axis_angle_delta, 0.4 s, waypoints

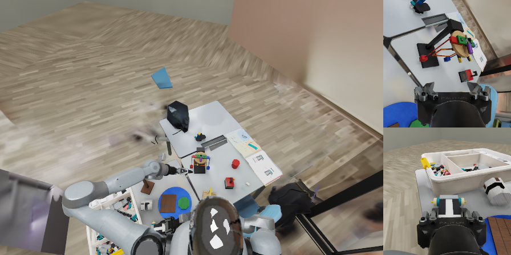R 145 264 34, -17 84 -51, 98 19 -1, 52. L 453 99 206, 27 -68 -68, -22 -73 64, 82. Camera -56 63 1292, 64 2 -77, 5 -100 1

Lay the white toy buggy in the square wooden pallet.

right position: -0.4 -4.1 3.2; rotation: 0.53 -0.35 0.77 4.7; gripper: 1.1
left position: -3.0 1.8 -3.3; rotation: 0.78 -0.01 -0.63 11.5; gripper: 8.3
